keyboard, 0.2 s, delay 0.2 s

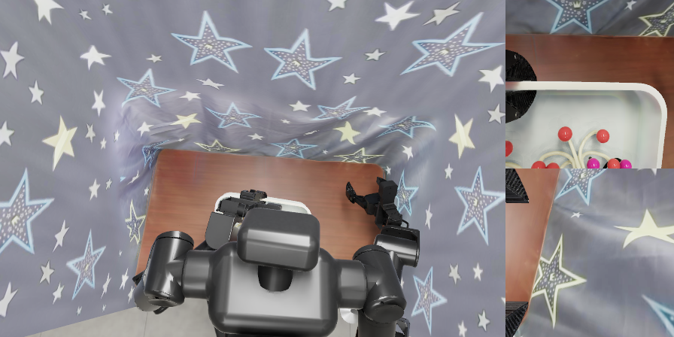R 416 1195 344, -14 58 80, 99 0 17, 105. L 44 1206 275, 38 86 33, -12 40 -91, 6. Camera 1396, 1 95 31, 100 -1 0

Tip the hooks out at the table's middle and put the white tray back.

L> d17 r14 w19 i7 l1 x6
